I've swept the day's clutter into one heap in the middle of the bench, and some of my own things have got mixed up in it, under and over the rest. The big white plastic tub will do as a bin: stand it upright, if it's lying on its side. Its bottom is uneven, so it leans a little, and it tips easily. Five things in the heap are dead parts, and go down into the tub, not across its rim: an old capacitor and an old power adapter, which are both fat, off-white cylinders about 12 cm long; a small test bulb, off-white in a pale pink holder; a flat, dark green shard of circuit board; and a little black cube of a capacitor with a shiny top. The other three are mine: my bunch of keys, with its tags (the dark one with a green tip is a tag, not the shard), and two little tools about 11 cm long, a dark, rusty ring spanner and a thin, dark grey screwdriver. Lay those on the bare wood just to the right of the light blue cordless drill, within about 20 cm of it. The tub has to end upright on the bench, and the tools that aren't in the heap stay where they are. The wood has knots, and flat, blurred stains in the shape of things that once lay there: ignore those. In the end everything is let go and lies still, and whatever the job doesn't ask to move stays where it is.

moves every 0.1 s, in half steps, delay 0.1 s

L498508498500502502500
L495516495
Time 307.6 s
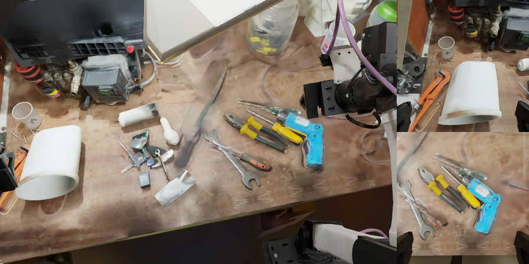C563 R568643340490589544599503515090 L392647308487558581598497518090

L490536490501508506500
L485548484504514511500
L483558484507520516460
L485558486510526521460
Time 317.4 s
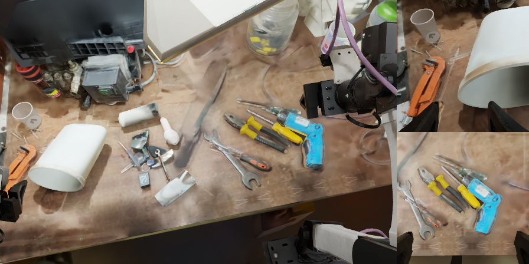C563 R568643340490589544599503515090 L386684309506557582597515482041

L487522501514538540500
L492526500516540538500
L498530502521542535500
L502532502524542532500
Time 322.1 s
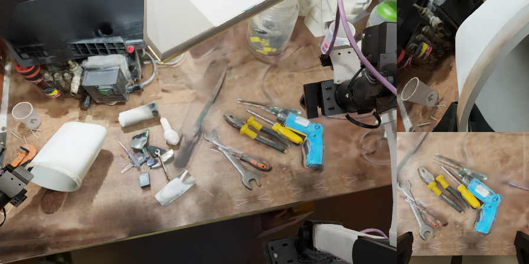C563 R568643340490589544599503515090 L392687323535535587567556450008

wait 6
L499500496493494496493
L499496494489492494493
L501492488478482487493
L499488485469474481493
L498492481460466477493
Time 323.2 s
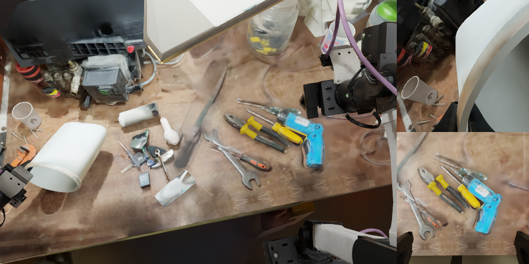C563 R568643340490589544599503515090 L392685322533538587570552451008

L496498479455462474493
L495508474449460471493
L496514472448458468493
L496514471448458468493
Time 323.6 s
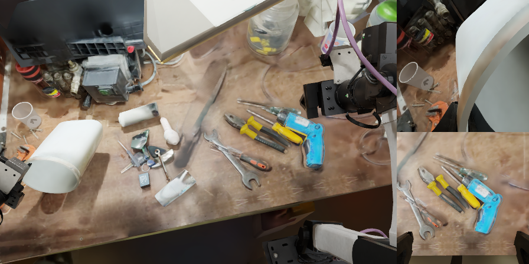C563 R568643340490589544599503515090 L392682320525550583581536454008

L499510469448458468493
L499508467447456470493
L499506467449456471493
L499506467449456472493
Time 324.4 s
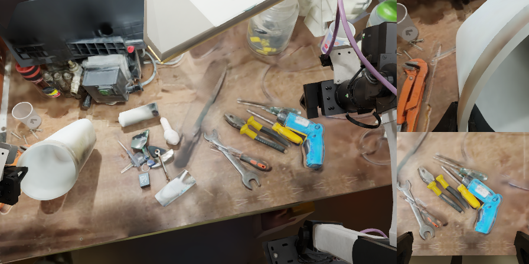C563 R568643340490589544599503515090 L392679314516575564598498478008

L502520464446458474493
L501516466446458474493
L499514465446458476493
L499514465446458476493
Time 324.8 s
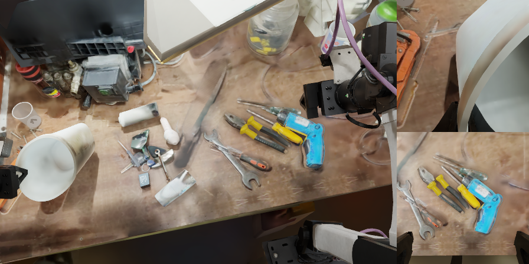C563 R568643340490589544599503515090 L393679311517585549598483497008

L500514463446458476493
L502516462446460476493
L503518460446460476493
L504526462449464479493
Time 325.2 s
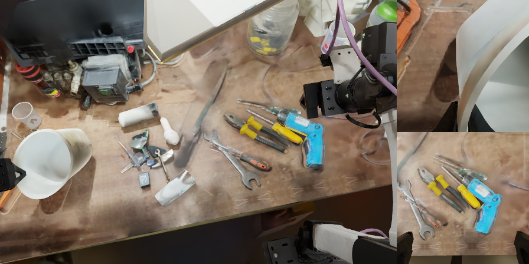C563 R568643340490589544599503515090 L393679309520592534594472518008

L506534462451466479493
L505544466462474486493
L504548472471482492493
L501540476478490497493
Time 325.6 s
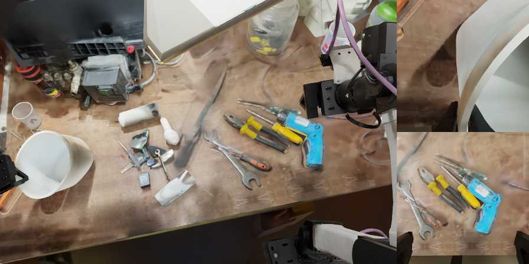C563 R568643340490589544599503515090 L394683307525594524588468534008

L501538478482494498493
L500532480484496501493
L500528480485498501493
L500524480485498501493
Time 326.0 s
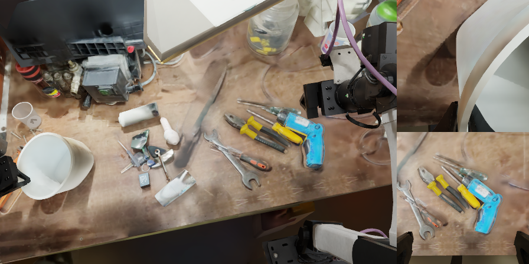C563 R568643340490589544599503515090 L394685306525594523587468537008

L502522480485498501493
L502522480485498501528
L502522480485498501528
L500520482486498499521
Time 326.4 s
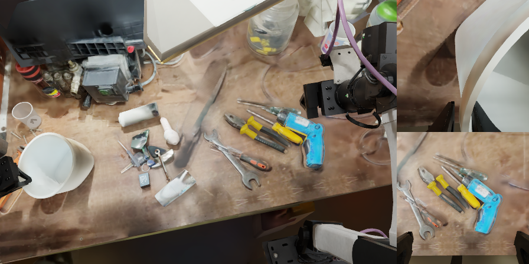C563 R568643340490589544599503515090 L394686306525594522587468537034

L499516484488498499500
L501508488492500500500
L502502490
L502500492
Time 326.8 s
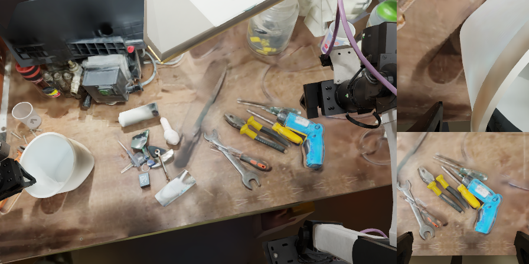C563 R568643340490589544599503515090 L394688304524595518587471539034

L503500497
hold
hold
L500494498
L499490496
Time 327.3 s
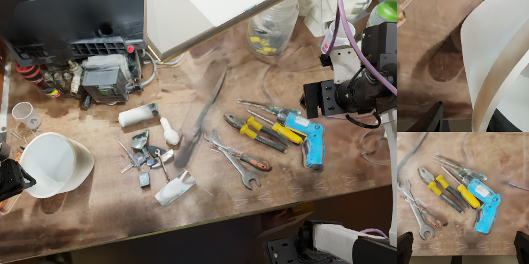C563 R568643340490589544599503515090 L394688304524595517587471539035

L495474493
L491458492
L495432487507504506500
L496414483510508510500
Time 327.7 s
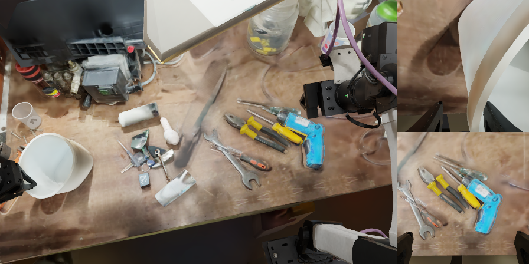C563 R568643340490589544599503515090 L395685302526595515587470540035

L512406472515516517500
L526404463518522522500
L547418461521530527500
L561428464523534527500
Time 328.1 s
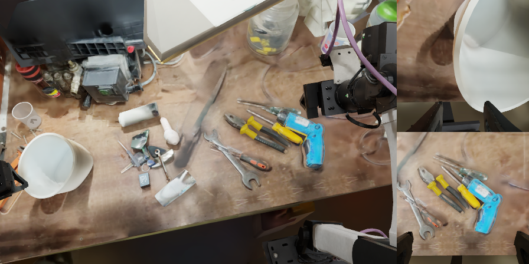C563 R568643340490589544599503515090 L398673297519596519592476530035

L542452478516526520500
L545472481517524518500
L554484487517526516500
L574488489525532518500
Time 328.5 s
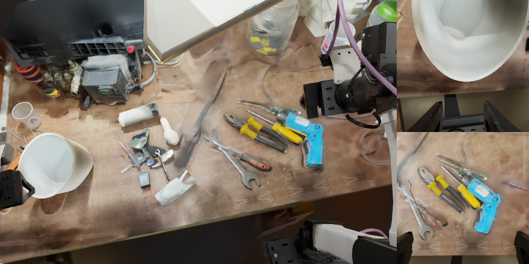C563 R568643340490589544599503515090 L408668293514596523598483512035

L578480499533532515500
L545484508528516510500
L546488516529514508500
L553494522531516507500
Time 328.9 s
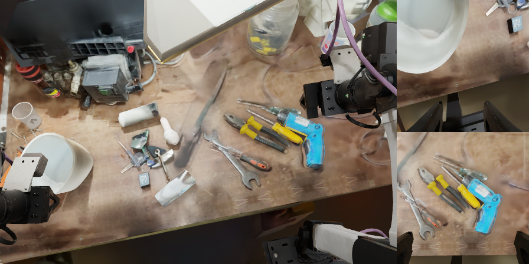C563 R568643340490589544599503515090 L419667290512595530599489494035

L547492520528516504500
L548492523533514501532
L555494528535516499532
L576508527537526498517
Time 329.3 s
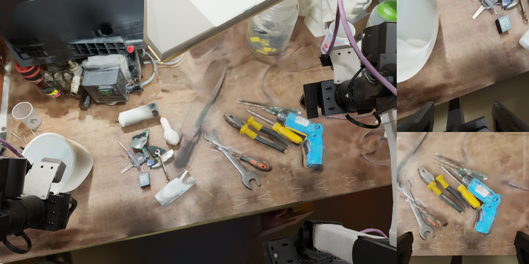C563 R568643340490589544599503515090 L429669289515592536597492479066

L579508531540528494500
L575512541545526491500
L578512546546526487500
L580512548547528483500
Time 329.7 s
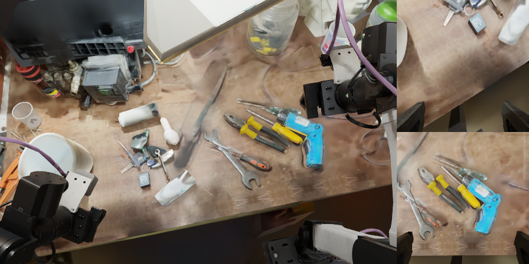C563 R568643340490589544599503515090 L441678289523588542591495459066

L583508553547530480500
L585506553548532478500
L591504552548536476500
L591498551547536473500
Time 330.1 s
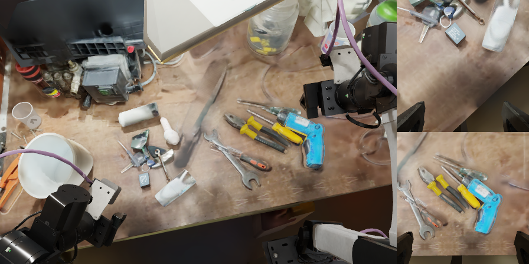C563 R568643340490589544599503515090 L451687291534581547583497445066

L588490548543536470500
L580480544539532472500
L573472540537528473500
L566468535534524475500
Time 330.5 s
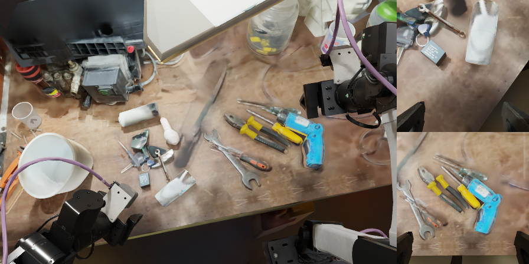C563 R568643340490589544599503515090 L460694294546574549575497434066

L557468531531522478500
L549468527527518479500
L546466524525516481500
L540466521522514482500
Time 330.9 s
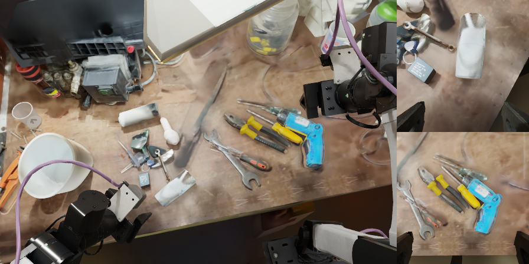C563 R568643340490589544599503515090 L464695296553569549570498429066

L537468520522514484500
L535472520520514484500
L535474518519514486500
L529470517519512486500
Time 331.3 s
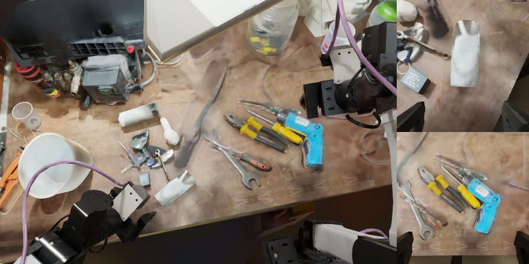C563 R568643340490589544599503515090 L467696297557567549567498426066

L525466516519508488500
L521464515517508487500
L519466514515506489500
L517468514515506489500
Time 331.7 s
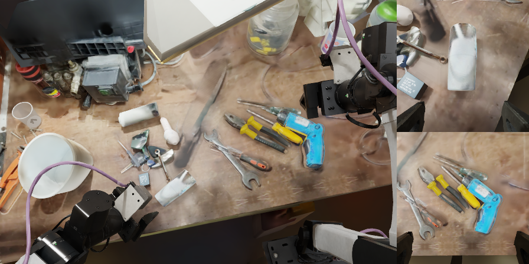C563 R568643340490589544599503515090 L468696297558565549565498424066

L517468514514506491500
L514472513512504490500
L510478510510502494500
L507484508505502495500
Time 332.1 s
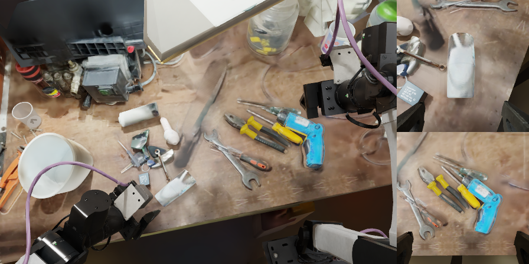C563 R568643340490589544599503515090 L470693298562561550564500423066

L503490505
L502494502
L500496502
L499496504
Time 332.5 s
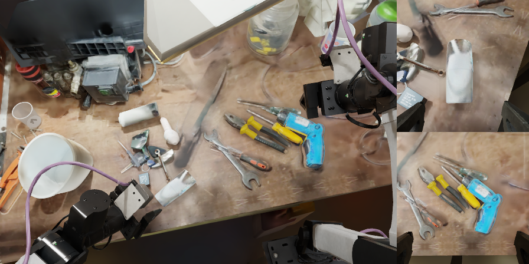C563 R568643340490589544599503515090 L471693298563559550563500422066

L500498502
L499496504
L500498502
L500498502
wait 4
L503508507
L506520511500498500500
L514544521
L519562527504496499500
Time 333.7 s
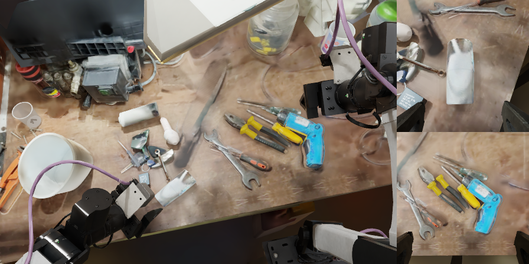C563 R568643340490589544599503515090 L472695300562560550563499422066

L520578529505496497500
L521580527507496497500
L525562528510496494500
L527544526512496490500
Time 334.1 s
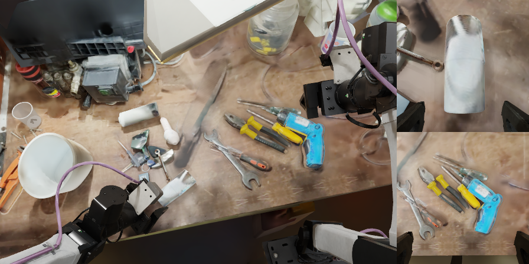C563 R568643340490589544599503515090 L474711304559564548564499423066

L522524519512498490500
L514512511512498492500
L507500504510498494500
L504498499507498495500
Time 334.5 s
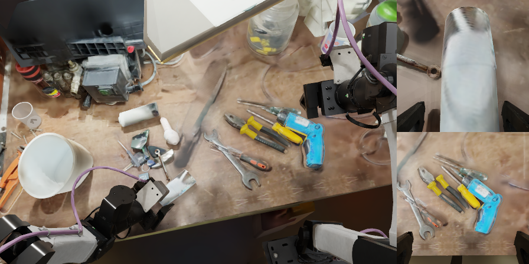C563 R568643340490589544599503515090 L477714307562560551564500423066

L498504491
L494512489
L493516486
L491518484495498503500
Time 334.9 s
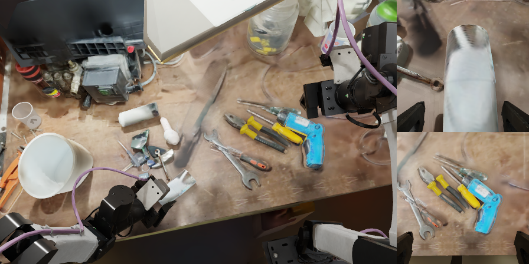C563 R568643340490589544599503515090 L478712308563557553564501423066

L493516486495498503460
L495510493498498502460
L498504498498500500460
L498504498498500502460
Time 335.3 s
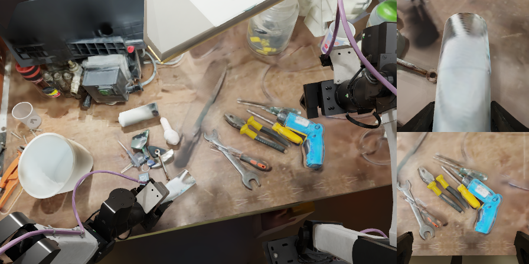C563 R568643340490589544599503515090 L478714307562558553564501423045

L498504498498500502460
L497504497498500502460
L498504498
L498504498
L498494498
L498486498
L497456497
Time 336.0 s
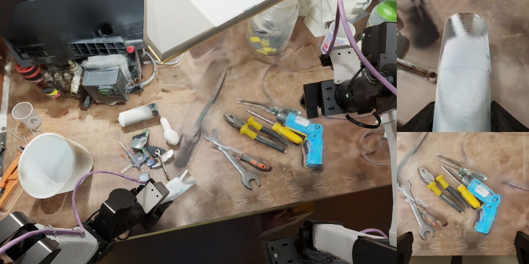C563 R568643340490589544599503515090 L477714306562559552564500424045

L498426500
L494392507
L491374514
L486398509
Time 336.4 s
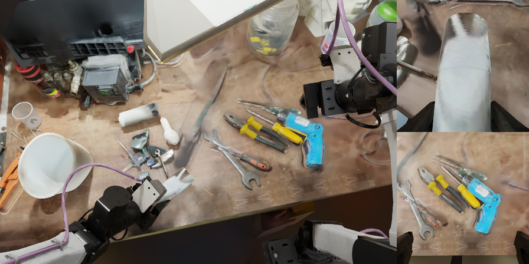C563 R568643340490589544599503515090 L476700306562558553565501424045

L477432503
L483474494495504505490
L493486494497506503490
L504480501502506498490
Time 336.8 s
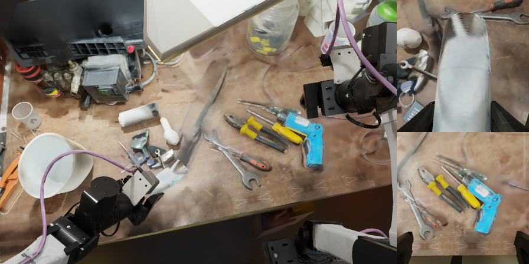C563 R568643340490589544599503515090 L472696306559562552566499425045

L509468508507506495490
L512462513511506494490
L513460515512506492490
L513460515512504492490
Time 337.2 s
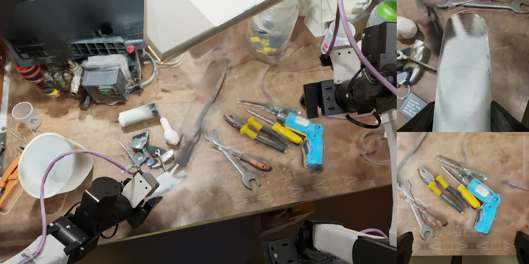C563 R568643340490589544599503515090 L472696305559563550565499424045

L510468510510502492490
L507480506507502495490
L503490505
L501496504
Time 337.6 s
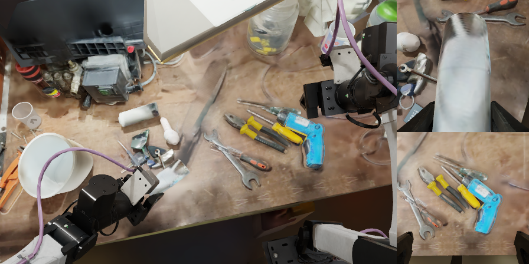C563 R568643340490589544599503515090 L474692306562560552564500423045

L501498504
hold
hold
hold
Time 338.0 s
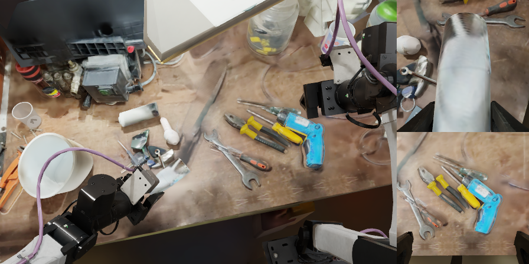C563 R568643340490589544599503515090 L474692307562558552564501423045

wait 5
L492498498498498502490
L484492499
L464476496497494505490
L448462493494492509490
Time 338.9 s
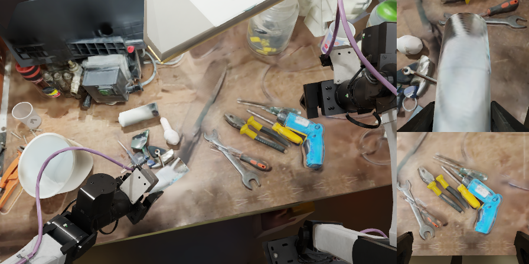C563 R568643340490589544599503515090 L472691308561559553566501425045

R498502500 L435450486494490511490
R494502499 L428454482489490514490
R496502499 L446486474487494514490
R484510497498500500500 L443496469482496517490
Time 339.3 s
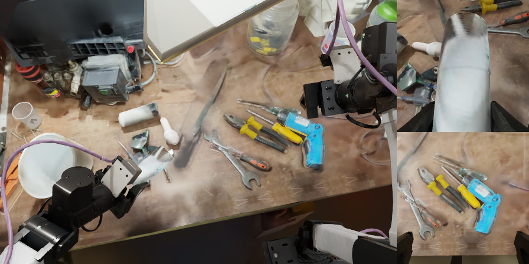C563 R568643340490589544599503516090 L462678310555558560572504430045

R475516494496498499500 L438496466480496516490
R477514495 L449494472483496513490
R467520493498500500500 L448476474487496512490
R455526490496502499500 L445476470485496513490
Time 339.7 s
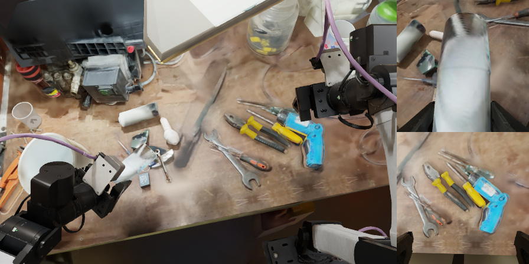C563 R564645339489590542598503518090 L454675309549564559574505433045

R435536486494500499500 L429470470484492515490
R431538487494502499500 L425464467484492515490
R433538488495504497500 L428466464483494515490
R435538488497506497500 L431472460481496514490
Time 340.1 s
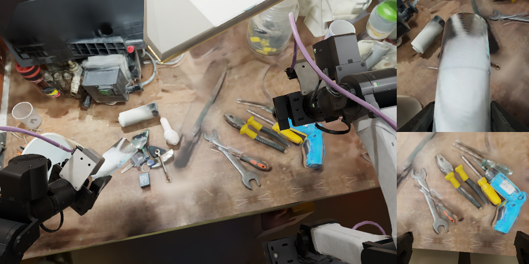C563 R551652336487593536597504524090 L441666309540567562579509440045

R435538490497506497460 L431476458479496514490
R434542492494506499460 L433480459477496513490
R433544496493506496460 L433486461474494515490
R431548495493506496474 L435488461474494515490
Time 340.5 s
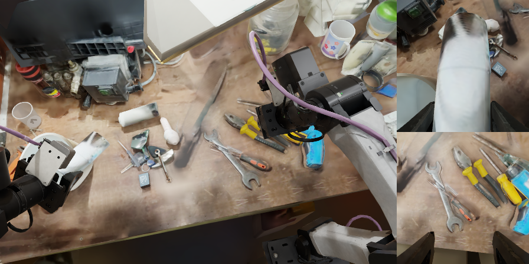C563 R539657333487594532596504527042 L427657308529572563583513446045

R429548495493506496484 L432496463472492516490
R430548493493506496500 L430502464470488518490
R430546493493506496500 L431520469465486521490
R430548493493504494500 L431536471460482526490
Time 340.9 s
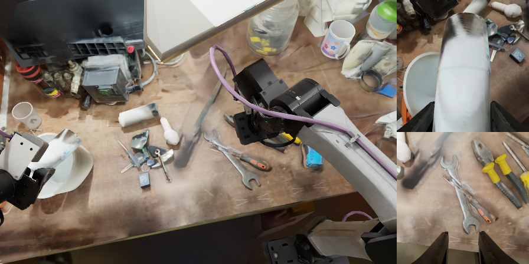C563 R526664331488596527595504530026 L415653307517579559586517452045

R428548491495504495500 L438558476453482529490
R428546493495504495500 L441572479450482530490
R426542492495504497500 L454584488449484528490
R425540496495502497500 L465590492451488526490
